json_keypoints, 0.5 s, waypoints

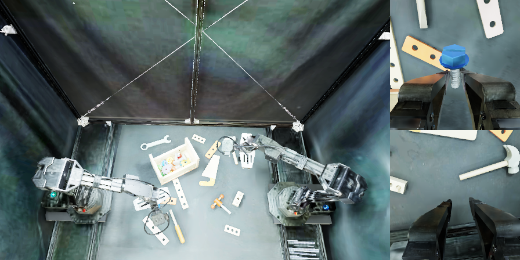R 179 -224 166, 9 11 -99, 99 -8 8, 22. L -8 164 77, 1 0 -100, -41 91 0, 10. Camera -225 26 1227, 45 -3 -89, 1 -100 4
{"right": {"points": [168.2, -236.6, 285.2, 158.1, -222.1, 164.7, 199.7, -225.3, 168.1]}, "left": {"points": [-8.7, 163.6, 197.2, -13.8, 177.6, 77.2, -1.3, 150.0, 77.2]}}

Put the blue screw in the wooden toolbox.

{"right": {"points": [168.4, -236.5, 285.4, 158.2, -221.8, 164.9, 200.1, -225.1, 168.3]}, "left": {"points": [98.1, 83.2, 244.4, 92.5, 90.2, 124.3, 105.6, 75.1, 124.4]}}
